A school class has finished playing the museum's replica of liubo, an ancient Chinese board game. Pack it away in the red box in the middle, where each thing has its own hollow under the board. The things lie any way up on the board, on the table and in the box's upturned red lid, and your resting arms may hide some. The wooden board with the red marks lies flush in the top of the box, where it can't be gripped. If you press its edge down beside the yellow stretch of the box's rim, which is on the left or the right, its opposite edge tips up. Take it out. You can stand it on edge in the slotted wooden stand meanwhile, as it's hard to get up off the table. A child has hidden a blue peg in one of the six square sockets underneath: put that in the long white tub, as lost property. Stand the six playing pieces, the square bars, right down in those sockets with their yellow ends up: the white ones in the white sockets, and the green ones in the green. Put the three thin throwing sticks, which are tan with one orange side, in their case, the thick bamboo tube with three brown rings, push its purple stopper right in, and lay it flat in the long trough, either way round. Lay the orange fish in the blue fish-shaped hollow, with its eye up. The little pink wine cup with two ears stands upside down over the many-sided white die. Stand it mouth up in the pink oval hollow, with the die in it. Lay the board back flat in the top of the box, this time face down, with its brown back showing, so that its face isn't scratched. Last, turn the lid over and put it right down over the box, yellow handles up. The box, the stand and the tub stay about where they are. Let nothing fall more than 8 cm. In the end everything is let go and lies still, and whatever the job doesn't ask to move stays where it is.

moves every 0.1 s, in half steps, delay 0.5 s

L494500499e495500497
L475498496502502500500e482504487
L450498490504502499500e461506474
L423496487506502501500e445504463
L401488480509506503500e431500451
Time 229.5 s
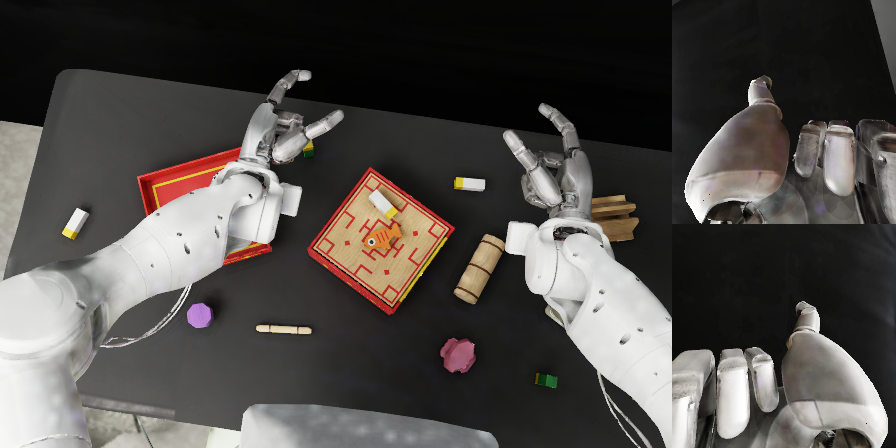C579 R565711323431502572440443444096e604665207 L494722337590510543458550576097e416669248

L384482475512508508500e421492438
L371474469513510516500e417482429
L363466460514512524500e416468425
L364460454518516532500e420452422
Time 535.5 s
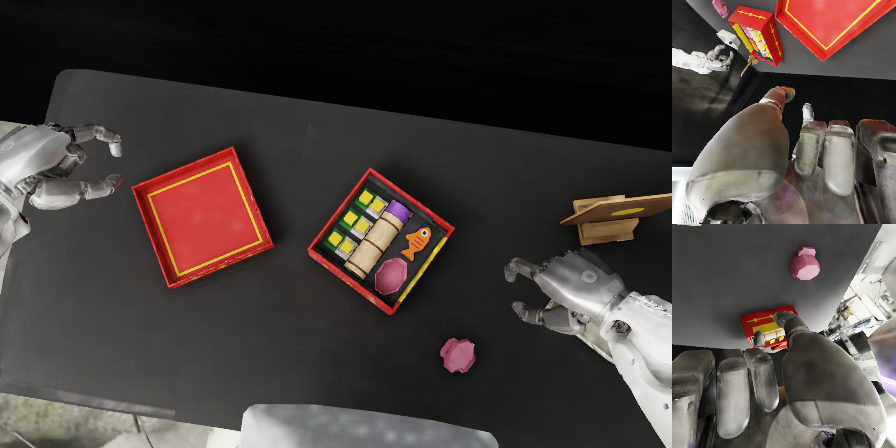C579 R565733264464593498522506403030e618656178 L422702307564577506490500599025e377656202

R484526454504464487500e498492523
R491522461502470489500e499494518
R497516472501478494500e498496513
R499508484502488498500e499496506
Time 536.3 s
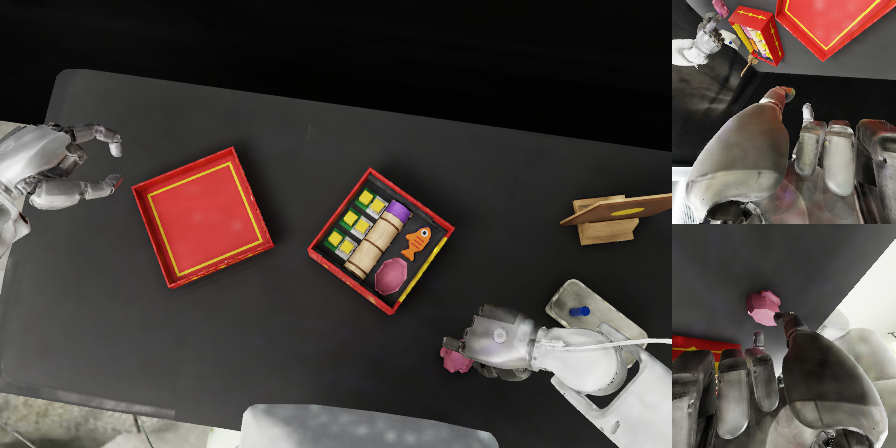C579 R551749241491599490575500434030e617654189 L422702307564577506490500599026e377656202

hold
R501512504500500500518
R499522508500500500518
R497522507500498500510
R498522502e493496530
R498522500e494490534
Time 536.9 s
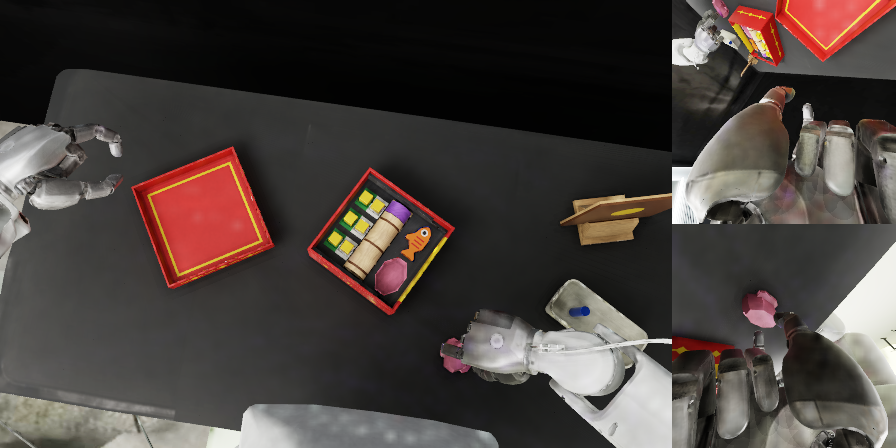C579 R551750240492599490577500437030e617654190 L422702307564577506490500599026e377656202

R499512508
R498508502
R500504500500500500460
R500502500500500500460e500494510
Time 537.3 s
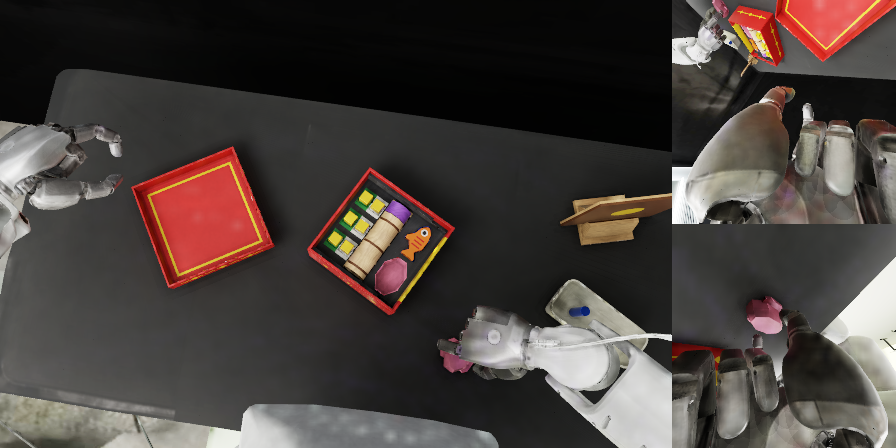C579 R551754241492599490578500437047e615656192 L422702307564577506490500599026e377656202

R500500500500500500468e500492510
R500500500500500500468
R500500500500502500468
R500488500
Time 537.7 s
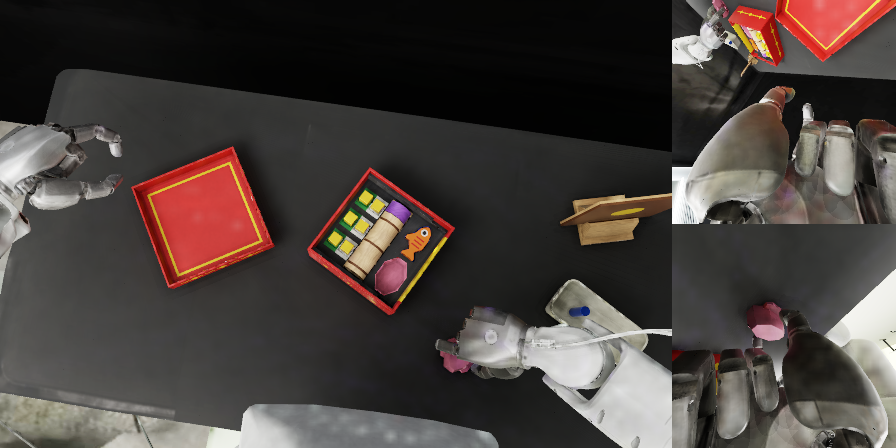C579 R551757242492599490578500437041e614655196 L422702307564577506490500599026e377656202

R500476500
R500472502
R500472500e507472507
R500470500e506468509
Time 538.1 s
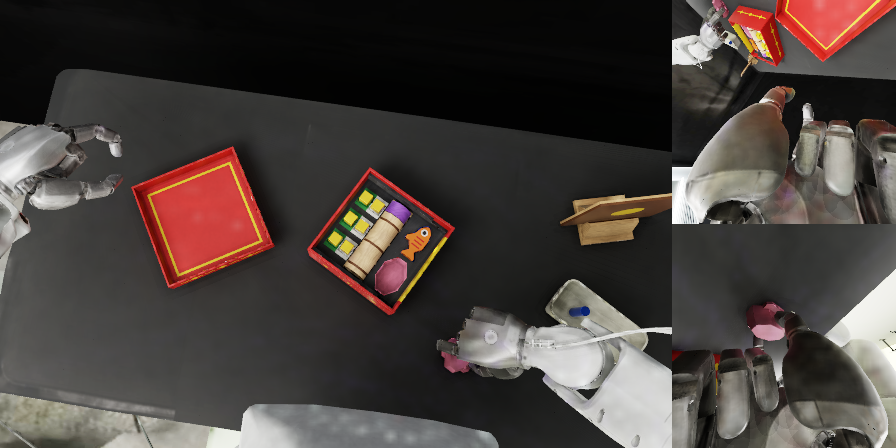C579 R551757242492599490578500437034e614654197 L422702307564577506490500599026e377656202

R501476506
R502480502
R500476500
R500472502
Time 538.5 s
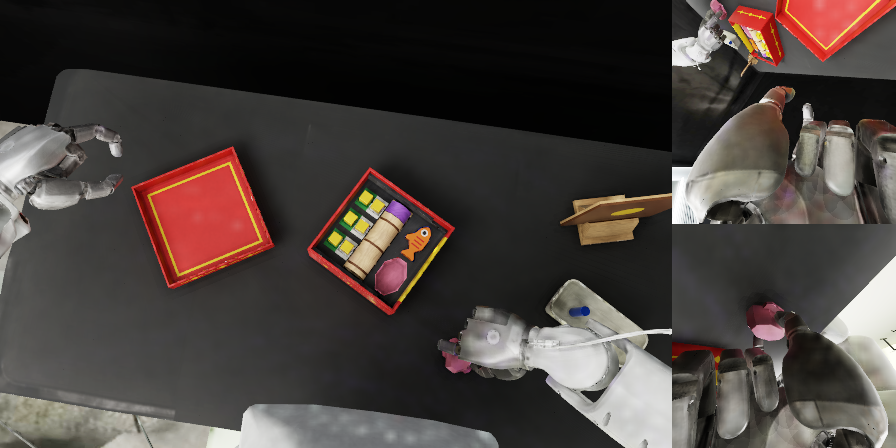C579 R551752241492599490578499437034e616651196 L422702307564577506490500599026e377656202

R500470500e505472503
R502470500e505470503
R501478506
R500494500
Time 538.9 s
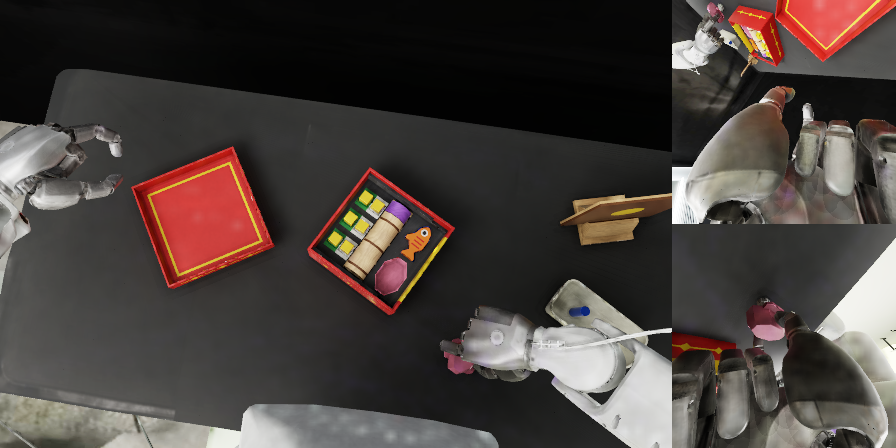C579 R551747241492599490578500437034e617647196 L422702307564577506490500599026e377656202

R500498500
hold
hold
R498500500e500502502
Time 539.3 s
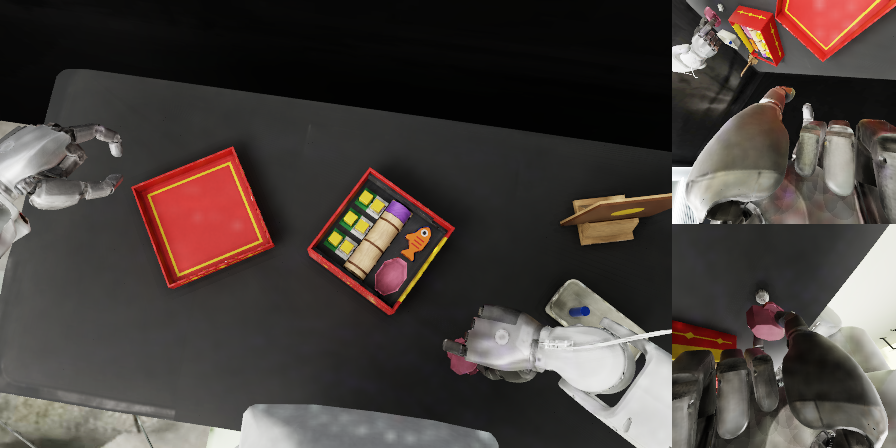C579 R551742242492599490578500437034e618642196 L422702307564577506490500599026e377656202

R492500503496504503490e499504504
R483500507493508505490e495510507
R475498508489512508490e493516509
R467498510486516511490e492520512
R460498513482520513490e489524516
R450496517476522516490e487530516
R442492518473524519490e485536517
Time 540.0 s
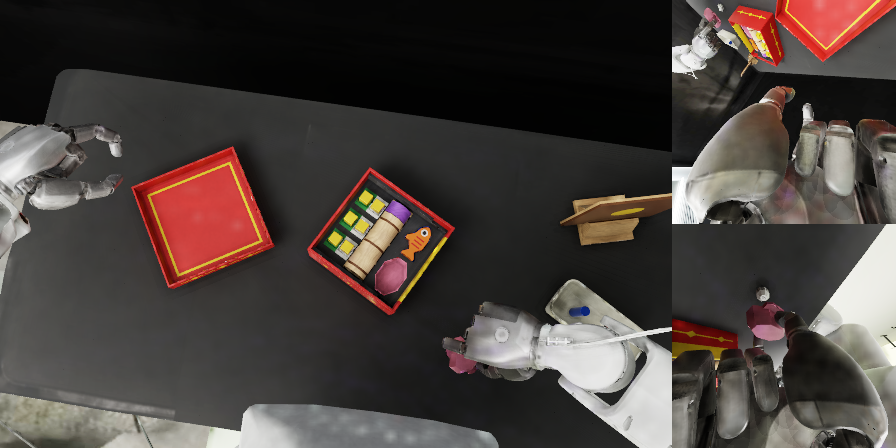C579 R550741242491599489576500435034e617643196 L422702307564577506490500599026e377656202

R434488515470526523490e482540513
R430482516468528526490e480542512
R425478515464528528490e477546510
R422472517461528533490e473550509
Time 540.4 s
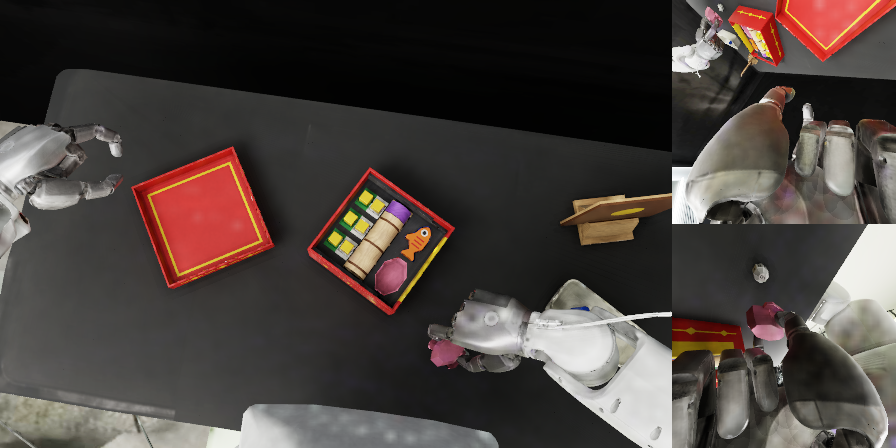C579 R542740245480596479567497426034e616647199 L422702307564577506490500599026e377656202

R420464520458526538490e470554505
R422456521454526542490e468556501
R429448524453526545490e467556496
R438442529452526549490e466556492
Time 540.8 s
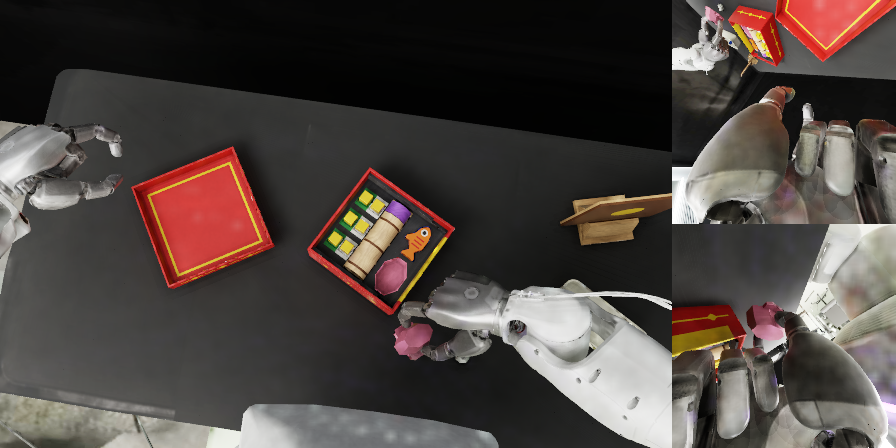C579 R528736249458583464552489415034e612656201 L422702307564577506490500599026e377656202

R448438531452524551490e465554488
R461436535454524552490e465552484
R476438541454524554490e464550480
R493440544457522556490e462550478
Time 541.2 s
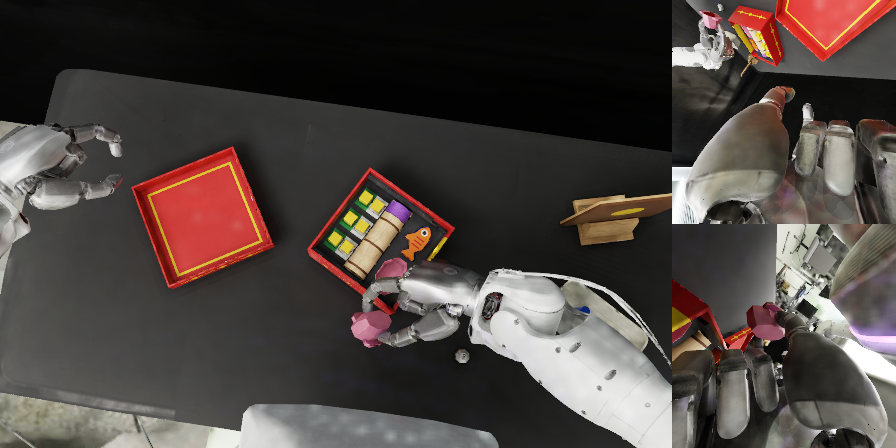C579 R512727254429552453539474412034e605667202 L422702307564577506490500599026e377656202

R508446545461522557490e461546474
R522454545465522555490e463542474
R533462541469520554490e465536473
R543474537472520549490e467532473
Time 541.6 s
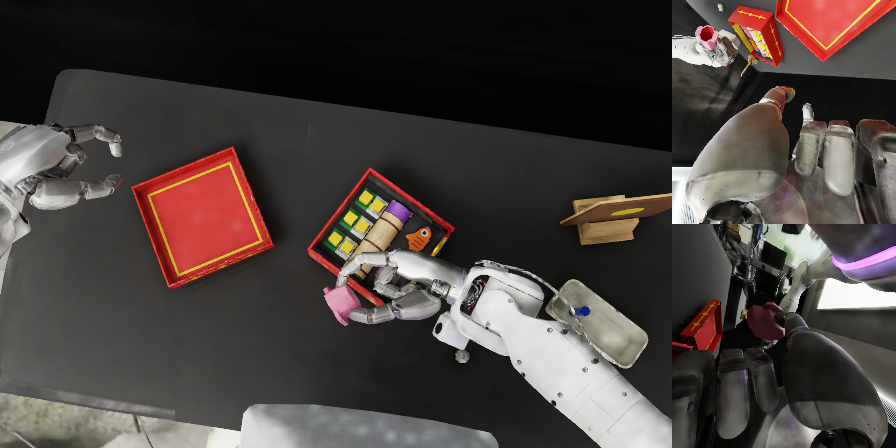C579 R502713262409504459536458417034e598678199 L422702307564577506490500599026e377656202

R548482534475518545490e469528473
R549490526480516540490e474524476
R546494521484516535490e478518479
R539498516489514528490e483514483
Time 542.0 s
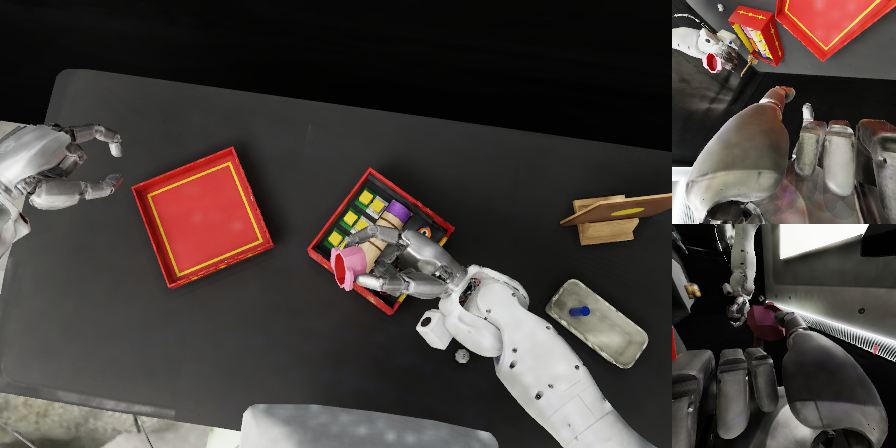C579 R505701272413456479542452423034e591687194 L422702307564577506490500599026e377656202

R528502511491510520490e486510488
R517502505494504511490e493506493
R506502501e497502496
hold
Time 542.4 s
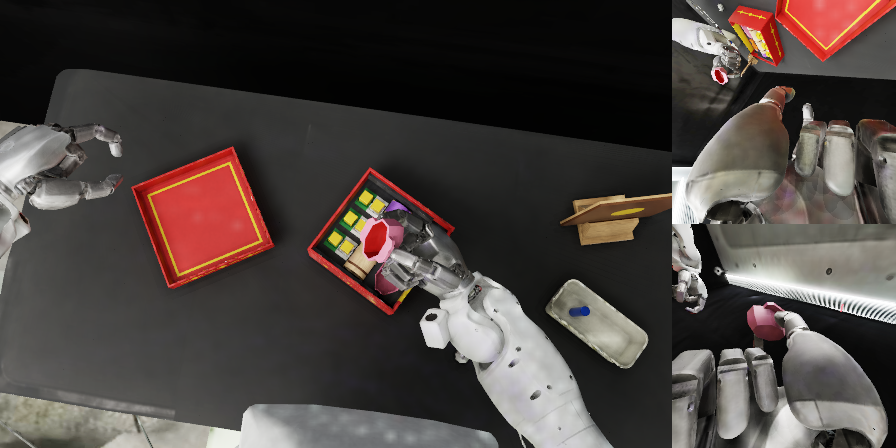C579 R516697279430428500548454425034e585692189 L422702307564577506490500599026e377656202

hold
hold
hold
L506502499e502506500
